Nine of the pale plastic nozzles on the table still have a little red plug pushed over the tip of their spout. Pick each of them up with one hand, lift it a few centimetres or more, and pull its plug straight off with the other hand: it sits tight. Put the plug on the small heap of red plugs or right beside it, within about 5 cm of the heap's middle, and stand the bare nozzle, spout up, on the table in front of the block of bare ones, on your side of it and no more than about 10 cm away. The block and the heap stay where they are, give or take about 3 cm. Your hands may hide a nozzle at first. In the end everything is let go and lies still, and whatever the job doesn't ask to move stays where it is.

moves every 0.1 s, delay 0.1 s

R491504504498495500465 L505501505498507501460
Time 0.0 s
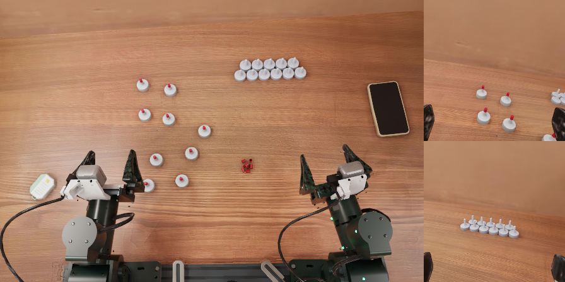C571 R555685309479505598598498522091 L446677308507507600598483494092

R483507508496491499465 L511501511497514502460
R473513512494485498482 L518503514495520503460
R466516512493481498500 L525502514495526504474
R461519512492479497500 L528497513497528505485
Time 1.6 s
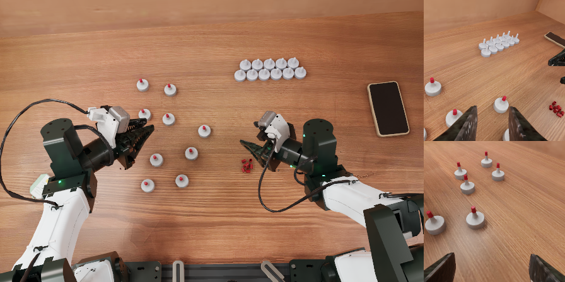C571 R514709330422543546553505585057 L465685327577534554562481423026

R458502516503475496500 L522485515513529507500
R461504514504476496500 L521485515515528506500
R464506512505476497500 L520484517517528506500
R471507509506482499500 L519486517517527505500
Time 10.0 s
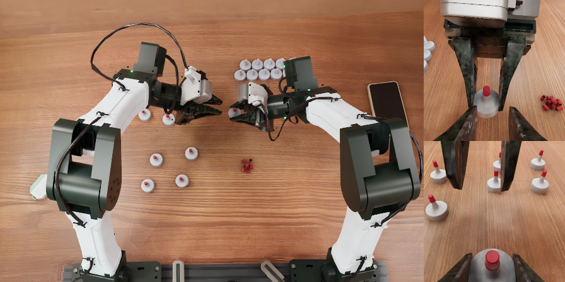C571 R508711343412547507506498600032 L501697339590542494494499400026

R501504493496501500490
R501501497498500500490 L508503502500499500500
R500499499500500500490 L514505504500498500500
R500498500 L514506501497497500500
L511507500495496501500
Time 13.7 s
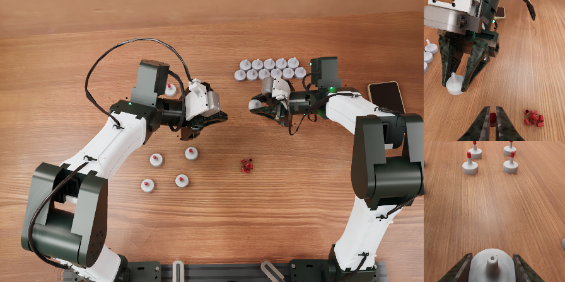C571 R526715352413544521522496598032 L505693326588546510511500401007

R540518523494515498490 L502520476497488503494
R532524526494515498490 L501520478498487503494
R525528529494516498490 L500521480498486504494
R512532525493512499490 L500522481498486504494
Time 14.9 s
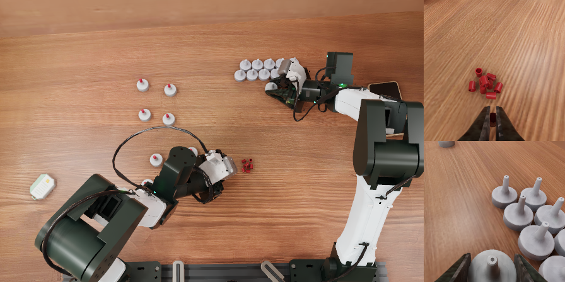C571 R534723367418545535539500592043 L510722306577554533539500408007

R502514501497502498500 L502521509499493502494
R503499504501502498500 L500511507500496501514
R503485506504502498500 L501503507501497501511
R503482507505502498500 L501500506501498501508
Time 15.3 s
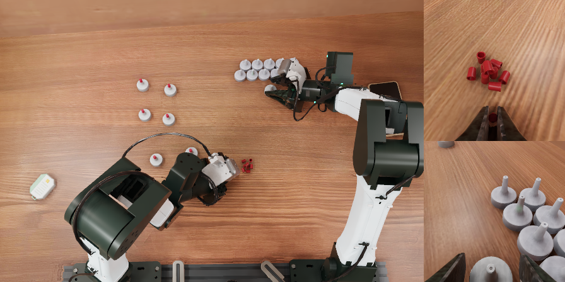C571 R534723368418545535539499592043 L510726307576555535542499409018

R504468509509502498500 L501500506
R504456510511502498500 L501500506
R504460509510502498500 L501500506
R508460505507500498500 L504483510505498498500
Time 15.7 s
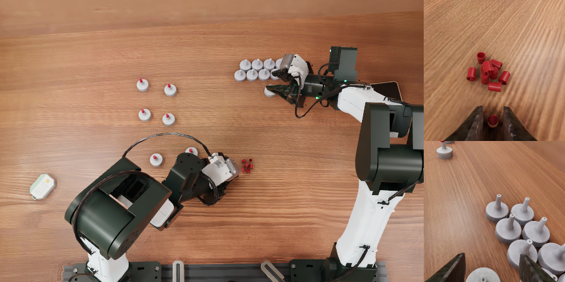C571 R535712370418543539539491592043 L510726307576555535542499409018

R512462499502498499500 L508466514509498494500
R513458496502494499500 L497456513509499494500
R513452496505490500500 L486450510508500495500
R507453491508488501500 L476460514506501496500
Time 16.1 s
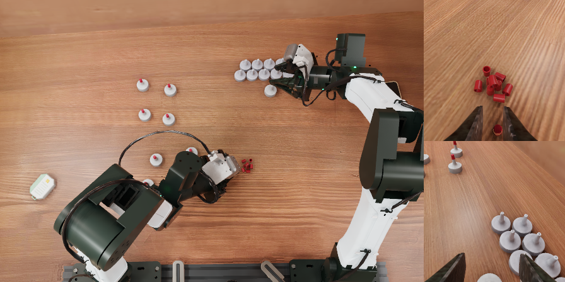C571 R536702367416545529533501594043 L508717310576552539545502411018

R499458484510486501500 L471471519505503496500
R489469476508486501500 L470483521504505497538
R484475474509486501500 L474482523505507497538
R479479472508486501500 L478477528508508496518
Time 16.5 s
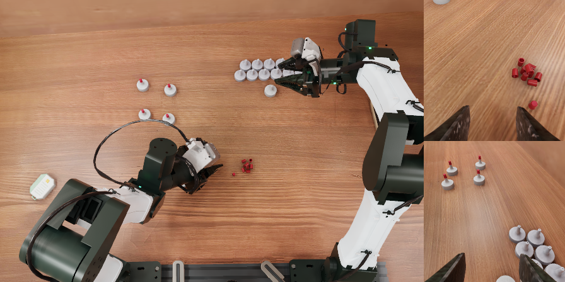C571 R535695360412544520522501597043 L497716315574554540548498412055

R475481471506485501500 L478477529508509496500
R475483471505485501484 L476480529507509496500
R476484472506486501484 L475484528507509497500
R476490474506486501491 L474484528508508497500
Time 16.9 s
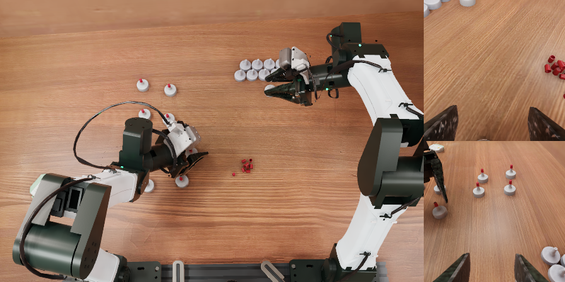C571 R526692350410544504507504600028 L487714325576553538547497412055

R475496475505486502500 L474483528508508497500
R477507482504487502500 L473483529508508497500
R479516488503488501500 L473483530509508497500
R484522495502492501500 L472482530510508497500
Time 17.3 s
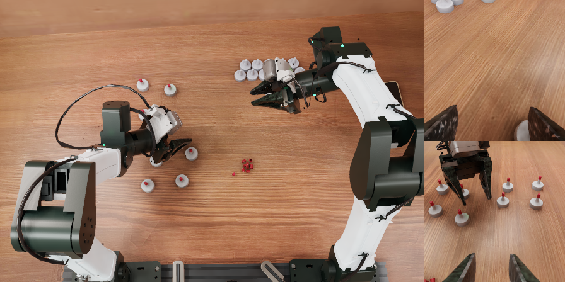C571 R518691343410543493493501600027 L477713333577553536545495411055

R488528497500496501500 L471483530510507497500
R493522498 L470482531510507497500
R497518495496499500500 L470483531510507497500
R499515494495500500500 L469483532510506497500
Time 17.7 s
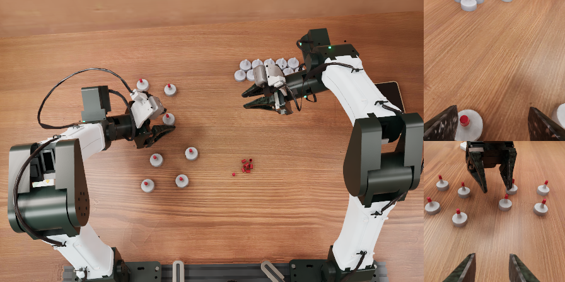C571 R515694344410543492489497599027 L467713342579552533542493410055

R499515494495500500500 L469483532511506498500
R500515494494500500500 L468483532511506498500
R500514494494500500500 L467483533511505498500
R499514495495500500500 L466484533511505498500
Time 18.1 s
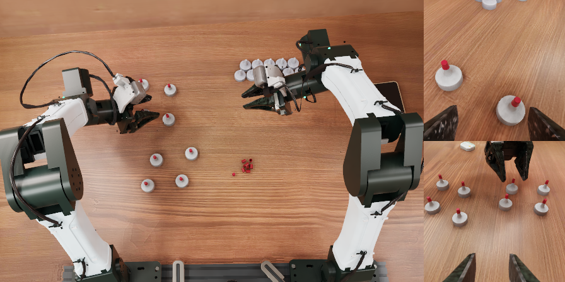C571 R515694344410543492489497599027 L455712352580552530540492409055

R499514495495500500500 L466485532511504498500
R500514495494500500500 L467486532511504498500
R500514495494500500500 L469486529510504498500
R499514495494500500500 L476487524510504498500
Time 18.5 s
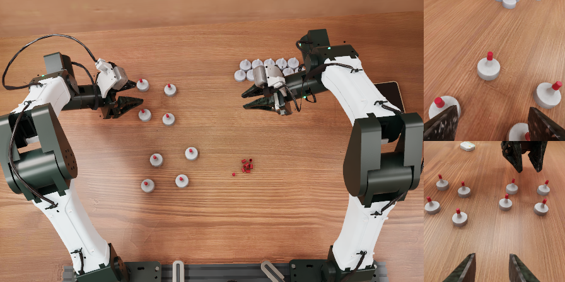C571 R515694344410543492489496599027 L447711359581551529538492408055

R499514495495500500500 L481490522511503498500
R499514495495500500500 L486493520510502498500
R500513495494500500500 L488495517507501498500
R500514495494500500500 L489495514505501497500
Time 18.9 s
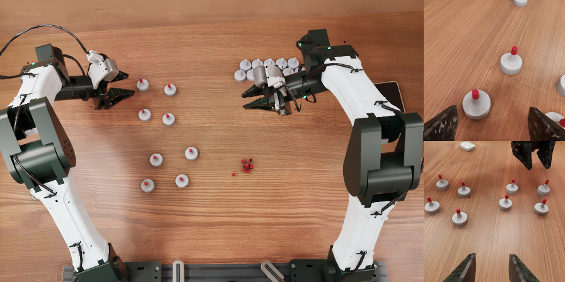C571 R515694344410543492489496599027 L442712365581550529536496407055

R499514495495500500500 L491493511505501497500
R499514495495500500500 L494494509506500497500
R500514494494500500500 L497494507506500497500
R500514495494500500500 L499496506505500497500
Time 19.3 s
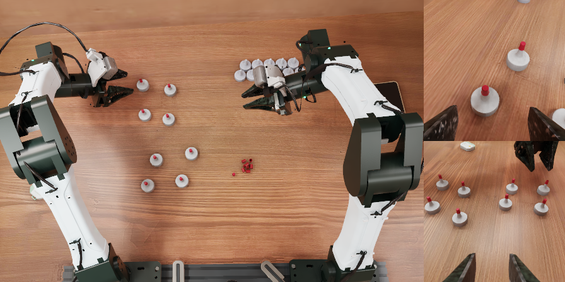C571 R515694344410543492489496599027 L441714367581550529535497406055

R500513495494500500500 L501499505504500496500
R499514495495500500500 L502501505503500496500
R499514496495500500500 L502500502501500496500
R500514495494500500500 L502498501501500495500
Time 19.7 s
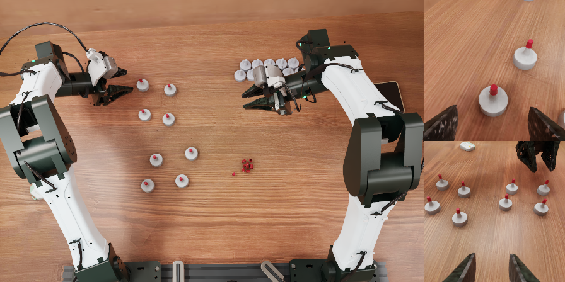C571 R515694344410543492489496599027 L441715368581550530535499406055

R500514495494500500500 L501496501501500496500
R500514495495500500500 L501495501501500496500
R499514495495500500500 L500495501502500496500
R499514495494500500500 L501495501502500496500
R500514495494500500500 L501495501502500496500
R500514495494500500500 L501495501501500496500
R499514495495500500500 L501495500501500496500
R499514495495500500500 L501495501501500496500
R500514495494500500500 L501495501501500496500
R500514495494500500500 L501495501501500496500
R499514495495500500500 L501495501501500496500
R499514495495500500500 L505502502501500496500
R500514495494500500500 L509509504502500496500
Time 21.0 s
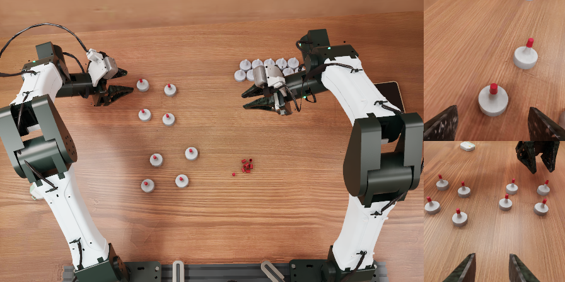C571 R515694344410543492489496599027 L441716369581549531536501407055

R500514495494500500500 L514518504501500497500
R499514495495500500500 L519525501498500496500
R499514495495500500500 L519525500496500496500
R500514495494500500500 L517523499496500497500
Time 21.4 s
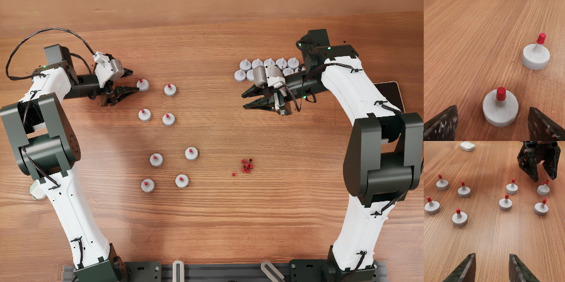C571 R515694344410543492489496599027 L446723371582548532535502406055

R500514495494500500500 L513517500497499497500
R500513495495500500500 L511514500497499498500
R499513495495500500500 L508509498497499498465
R500514495495500500500 L505507497497500498465
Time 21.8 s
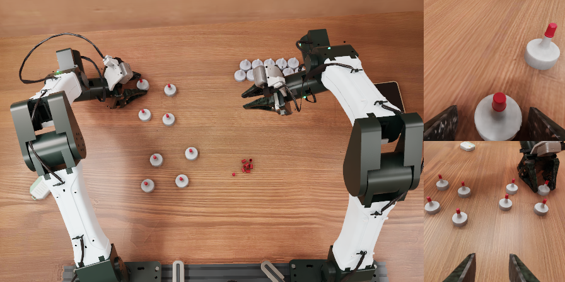C571 R515694344410543492489496599027 L448726372582547533536502407038

R500514495494500500500 L504507495497500499483
R500514495494500500500 L503507495497500499490
R499514495495500500500 L503507495497500500490
R499514495495500500500 L503507495497500500490
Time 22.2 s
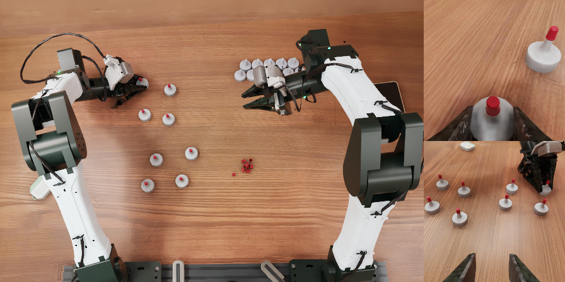C571 R515694344410543492489496599027 L449726372583546532536500407031

R500514494494500500500 L505495494
R500514495494500500500 L508482492
R500514495494500500500 L515466489498502500490
R499514495495500500500 L519451489500503501490
R499514495495500500500 L524446490504504502490
R500514495494500500500 L527448490506505502490
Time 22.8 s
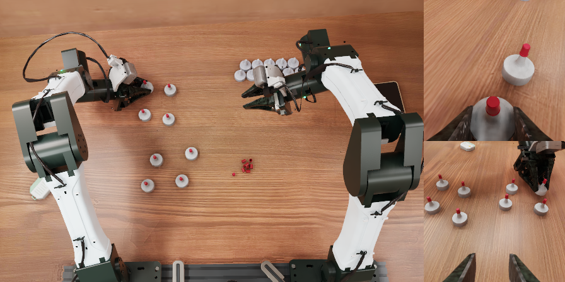C571 R515694344410543492489496599027 L454719367584547527533495406031

R500514495494500500500 L531461484504505502490
R499513495495500500500 L534474481503505502490
R500514495495500500500 L535480479503504501490
R500514495494500500500 L534480480503504502490
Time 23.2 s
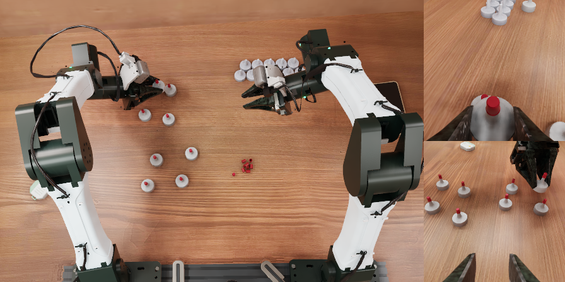C571 R515694344410543492489496599027 L465713361586546522527497404031

R499514495494500500500 L533479480502503501490
R499513495495500500500 L533478481503503502490
R500514495495500500500 L533479481503503501490
R500514495494500500500 L534480481502503501490
